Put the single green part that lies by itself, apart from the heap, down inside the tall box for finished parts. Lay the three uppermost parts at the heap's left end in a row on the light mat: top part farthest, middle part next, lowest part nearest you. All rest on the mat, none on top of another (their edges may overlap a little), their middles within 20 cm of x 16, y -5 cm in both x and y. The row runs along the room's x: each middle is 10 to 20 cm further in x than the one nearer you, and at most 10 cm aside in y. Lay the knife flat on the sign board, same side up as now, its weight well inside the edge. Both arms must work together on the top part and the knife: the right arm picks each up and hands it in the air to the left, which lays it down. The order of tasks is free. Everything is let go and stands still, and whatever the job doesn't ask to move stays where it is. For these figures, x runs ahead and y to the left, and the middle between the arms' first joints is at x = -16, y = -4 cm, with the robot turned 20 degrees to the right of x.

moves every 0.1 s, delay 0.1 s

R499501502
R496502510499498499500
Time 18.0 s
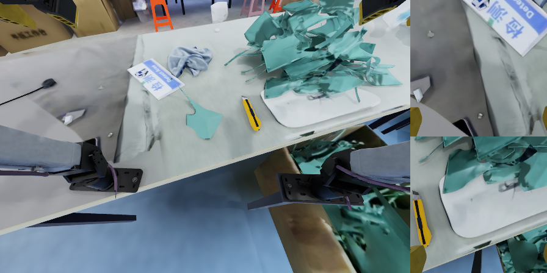C558 R591531338502589545600501494094 L413531344500589545600502496095

R491505521499496497500
R483508534498494495500
R474509547500493493500
R465510556502492491500
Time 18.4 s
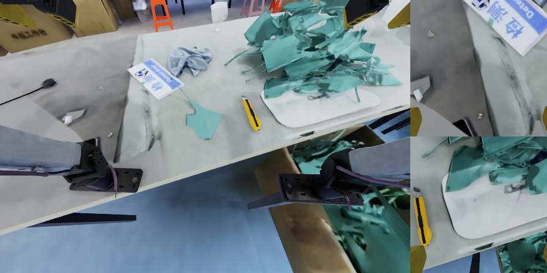C558 R585535346500592540600498503094 L413531344500589545600502496095

R454513562504492490500
R441517565505492489500
R426521565507491488500
R412525560509491488500
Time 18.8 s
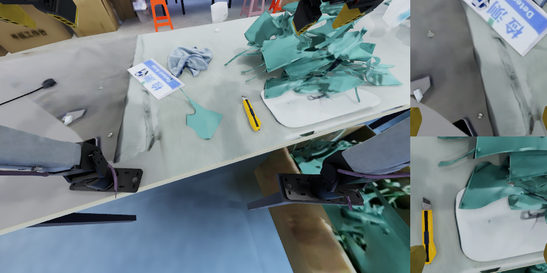C558 R564544363503592539597488520094 L413531344500589545600502496095

R400529550511491488500
R391531538514491489500
R384533525516492490500
R382534511517492492500
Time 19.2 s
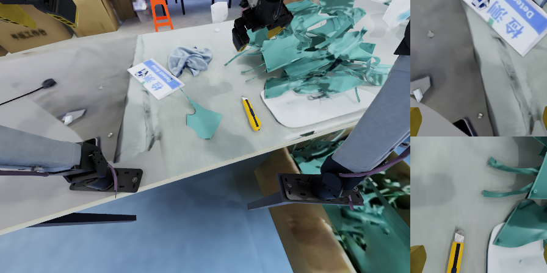C558 R526558373507589545589474537094 L413531344500589545600502496095

R385533498518493494500
R393532487518493496500
R404529479518495498500
R417525475517496500500
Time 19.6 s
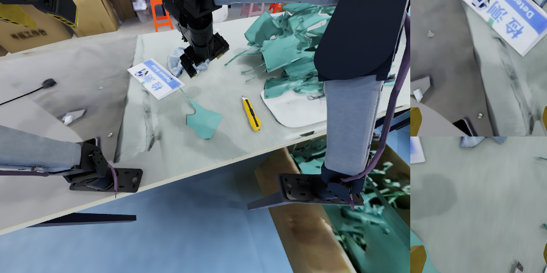C558 R488573365505583556580463548094 L413531344500589545600502496095

R433521476516497501500
R450514482513499502500
R469506492511501503500
R484498502509503503500
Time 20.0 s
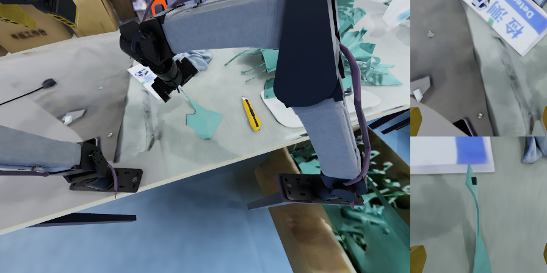C558 R469582354500577563575458551094 L413531344500589545600502496095

R494494507507504502500
R499495508506504501500
R499497507505504501500
R500499506504503501500
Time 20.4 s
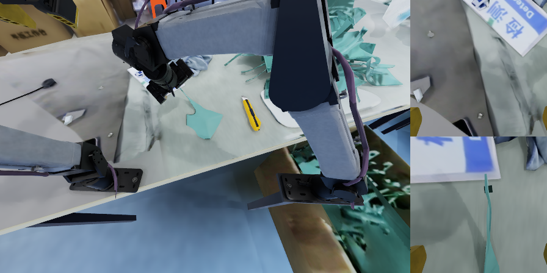C558 R468581355500575566576458549094 L413531344500589545600502496095

R500499506503503501500
R500500505503503500500
R499501503
R500501502
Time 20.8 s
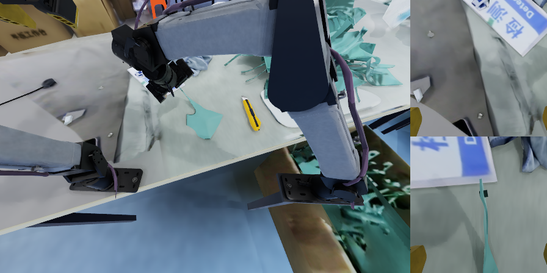C558 R468581356501573568578457545094 L413531344500589545600502496095

hold
hold
hold
hold
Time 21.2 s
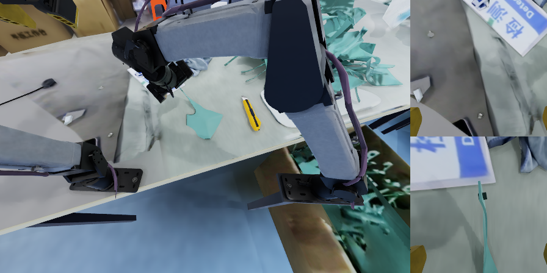C558 R468581356502573568578456545094 L413531344500589545600502496095

hold
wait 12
R498506511500499501460
R496513521499499502460
R495523530499499502472
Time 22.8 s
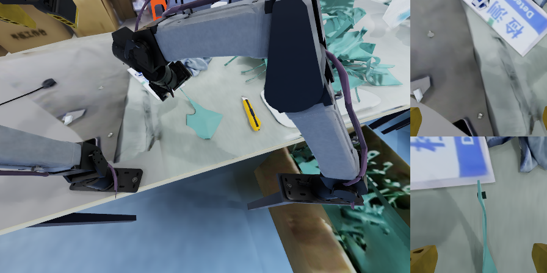C558 R468580358502573569578456544056 L413531344500589545600502496095

R495534533499498501492
R496537525498498499500
R494532516498497499500
R492520508498497501500
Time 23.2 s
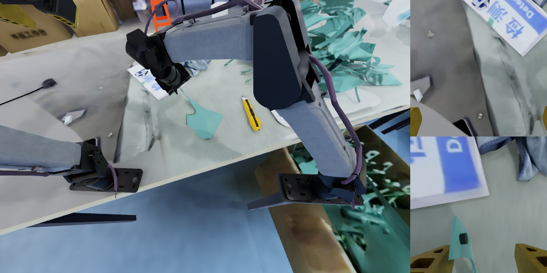C558 R470588368504573568579456542048 L413531344500589545600502496095

R490510503499496502500
R491507501499497502460
R493507500499497501460
R494507500499498501472
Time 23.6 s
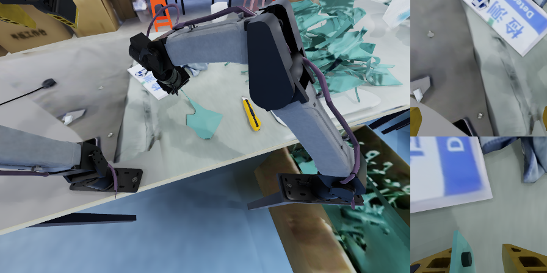C558 R469589369502573569579457543007 L413531344500589545600502496095

R494508500499498501493
R495509500
R496509500
R496508499
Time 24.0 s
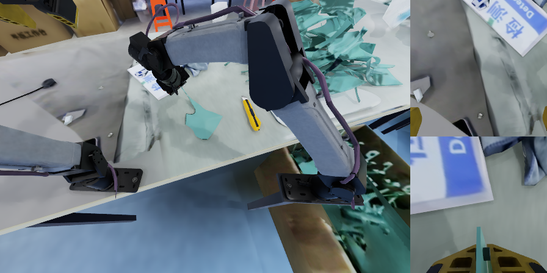C558 R468589369502573569578456545004 L413531344500589545600502496095

R500494497
R504479494
R517470491
R530461489
R544459489499499501497
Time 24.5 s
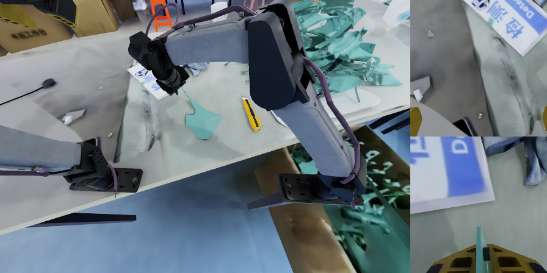C558 R470589366501575567577457547004 L413531344500589545600502496095

R548455493
R548455499504500503497
R546460500504499503497
R545466498504498502497
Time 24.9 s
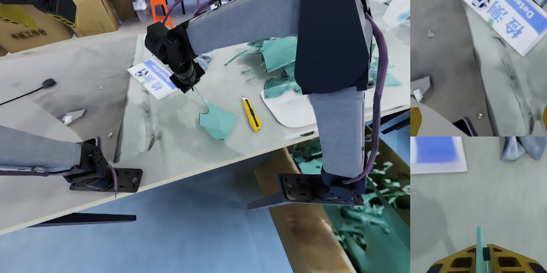C558 R485583365501576565578458547004 L413531344500589545600502496095

R545469496503497501497
R545468496504498501497
R545467497504498502497
R545468496504497502497
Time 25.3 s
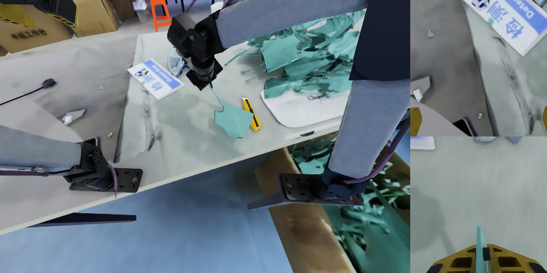C558 R499581363501577564578459548004 L413531344500589545600502496095

R546470495504497501497
R547471495504497501497
R545473494503497500497
R546474494503497500497
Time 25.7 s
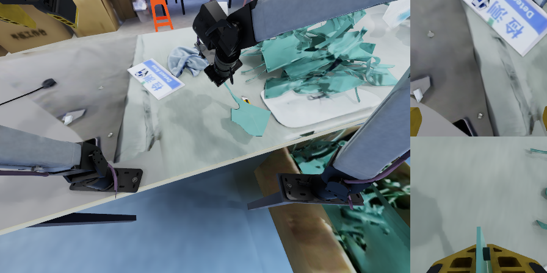C558 R513577363499576565578460548004 L413531344500589545600502496095

R546475493503497500497
R546477491503497500497
R546478491503496500497
R546479491503496500497
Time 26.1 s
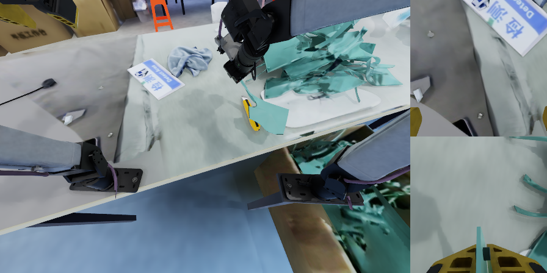C558 R527574362498576565578461548004 L413531344500589545600502496095

R545481490502496499497
R545483489502496499497
R544485488502495499497
R544487487502495499497
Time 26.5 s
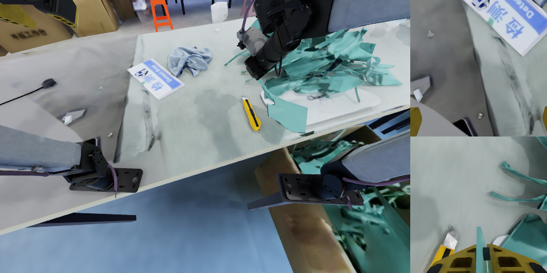C558 R542571361498576565578461549004 L413531344500589545600502496095

R544487487502495499497
R542488486502494499497
R541489486502494498497
R541491484502495498497
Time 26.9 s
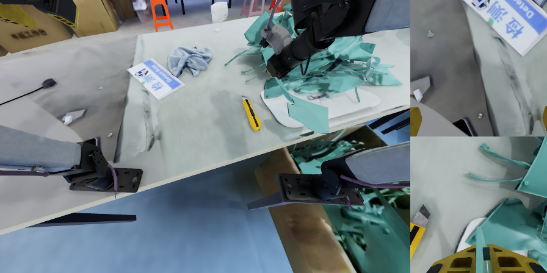C558 R557569360497576565579462548004 L413531344500589545600502496095

R540493483502496498497
R539495482501497498497
R539497482502498498497
R538499481502499498497
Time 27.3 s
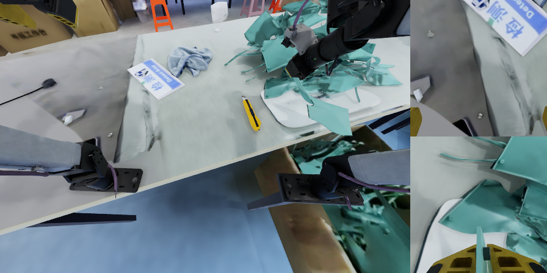C558 R572569358499576565580461546004 L413531344500589545600502496095

R537501480502500498497
R536501481503501498497
R536502482504501498497
R535503482504501498497
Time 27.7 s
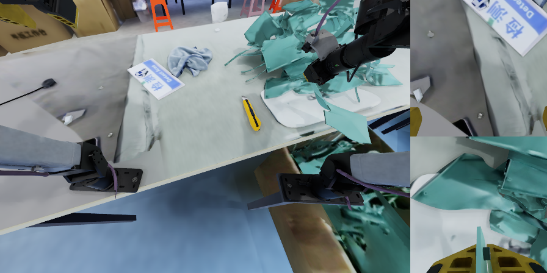C558 R586572353503576565582461542004 L413531344500589545600502496095

R534504481504502498497
R532505481505502497497
R530506481505502497497
R531506480505502497497
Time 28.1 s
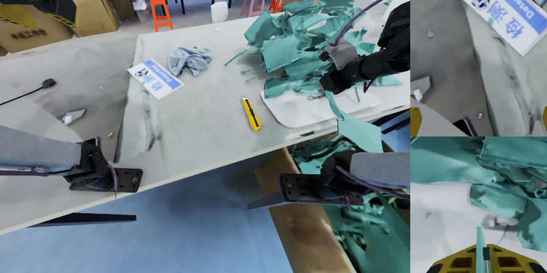C558 R599577348507575565585461535004 L413531344500589545600502496095

R532504481505501497497
R531504481505501497497
R530504480505501497497
R529507479504502497497
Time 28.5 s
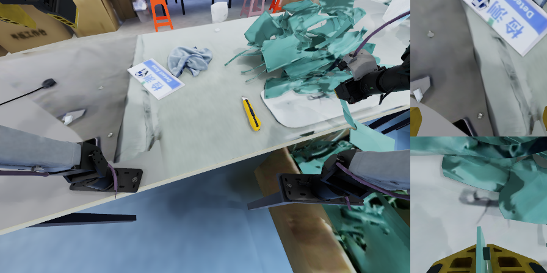C558 R612580342513573567587459527004 L413531344500589545600502496094

R528509479503502498497
R528509479502508498497
R527508479502514498497
R528506478502519498497
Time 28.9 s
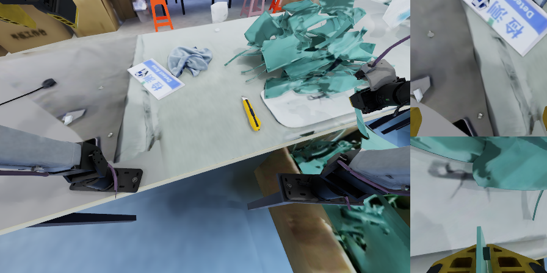C558 R623583336520572567589459517004 L413531344500589545600502496094

R532506476502524499497
R537506473501527499497
R539507471501529499497
R539507470500529499497
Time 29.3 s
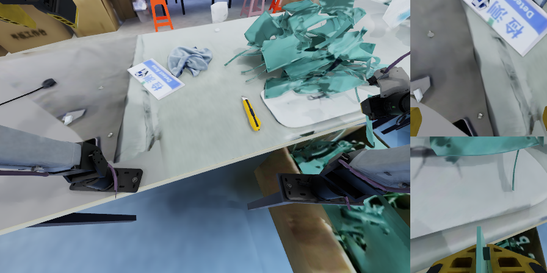C558 R634586329535571561591459495004 L413531344500589545600502496094

R538506469501529499497
R538505468501529499497
R538504467501529498497
R537506468500529498497
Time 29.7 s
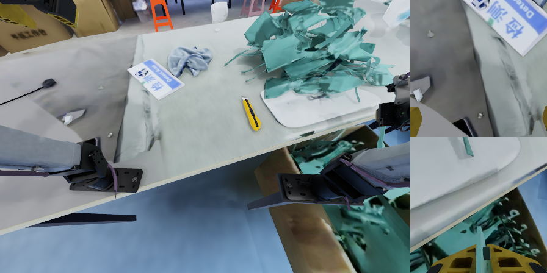C558 R646590321550572549587460470004 L413531344500589545600502496094

R537506468500530498497
R537507469501530498497
R539506470501531497497
R539506473502532495497
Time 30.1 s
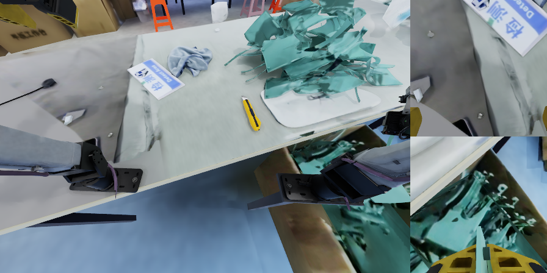C558 R655597313558575533577462449004 L413531344500589545600502496094

R538507475502532494497
R535511475502532494497
R534513475501533494497
R531517477501524494497
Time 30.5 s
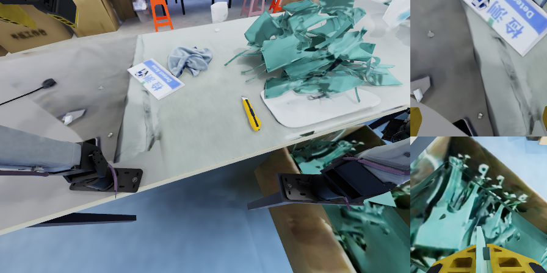C558 R664606308564575515561462430004 L413531344500589545600502496094

R529519480501516494497
R526520481500509494497
R523522485500504494497
R522523491500500493497
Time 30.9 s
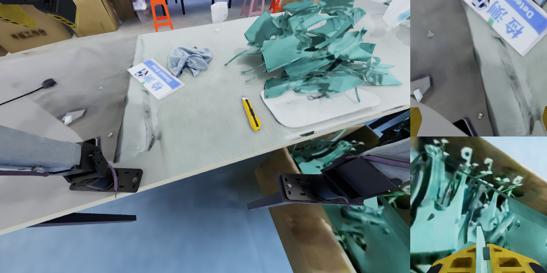C558 R670618302565576506552463423004 L413531344500589545600502496094

R520524494500497493497
R517525498500495494497
R516525500500494493497
R515524501500494493497
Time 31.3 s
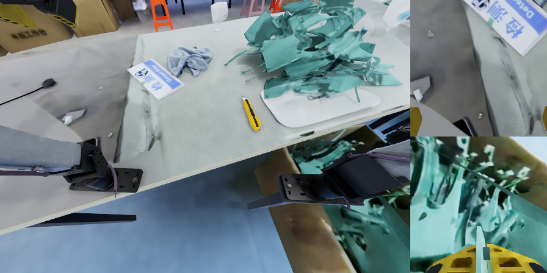C558 R673632299565576507553462424004 L413531344500589545600502496094

R513527502500494494497
R511528502499494495497
R511527502499495495497
R509528502499495495497
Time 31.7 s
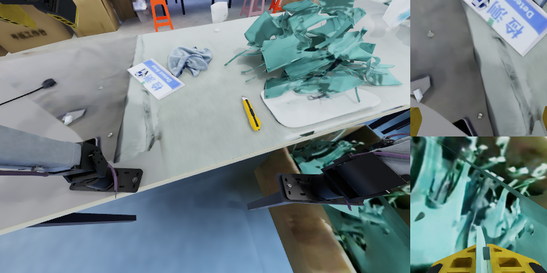C558 R674646300565575510557462427004 L413531344500589545600502496094

R507530501499495496497
R506530501499495496497
R505531501499495497497
R505532501499496497497
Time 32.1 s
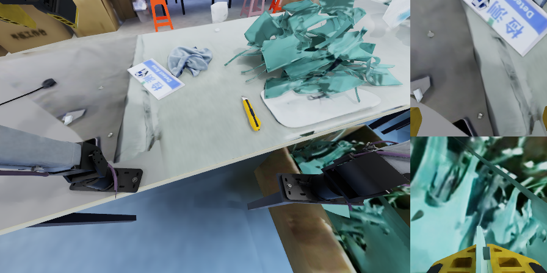C558 R674660300565575513559461430004 L413531344500589545600502496094

R505532501499496497497
R504533500499496498497
R503534500498495498497
R503533500498495498497
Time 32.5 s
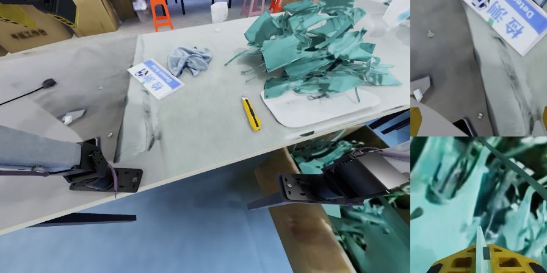C558 R674674301565574516561461432004 L413531344500589545600502496094

R502534500498495499497
R501531500498496499497
R502526500498496500497
R502521499498497500497
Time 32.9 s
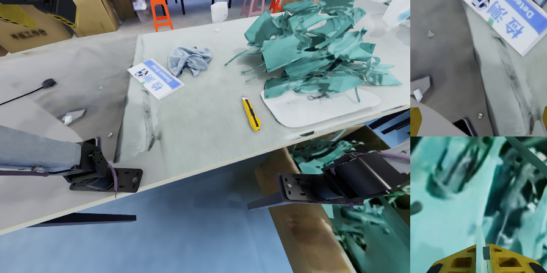C558 R674687301565574518564460434004 L413531344500589545600502496094

R502512499498498500497
R501510498
R499510498498498501497
R499510498498498501497
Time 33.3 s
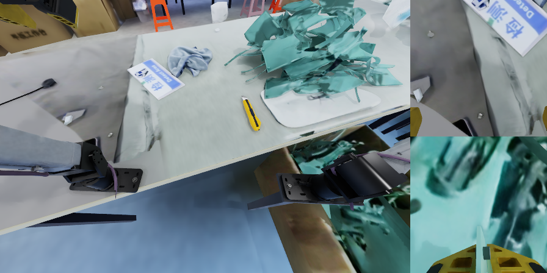C558 R675691302566573519564459435004 L413531344500589545600502496094

R499509498498498501497
R499508497498498501497
R500508497
R499508498
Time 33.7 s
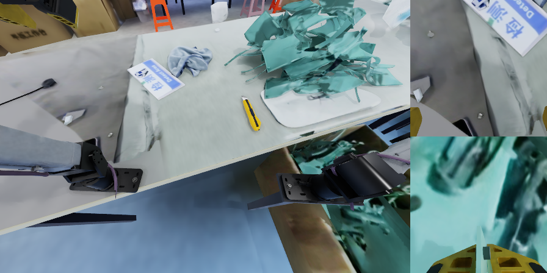C558 R675694302566572520565457437004 L413531344500589545600502496094

R497509498
R494508498500500504497
R493507497500500505497
R492507497500500505497
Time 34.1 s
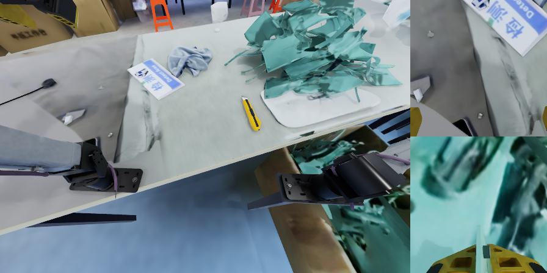C558 R677694302567571519565456438004 L413531344500589545600502496094

R492507497500500505497
R492507497500500505497
R492507497500500505497
R492507497500500505497
R492507497500500505497
R491507497500500505540
R491507497500500505540
R492506497499500505525
R497502498
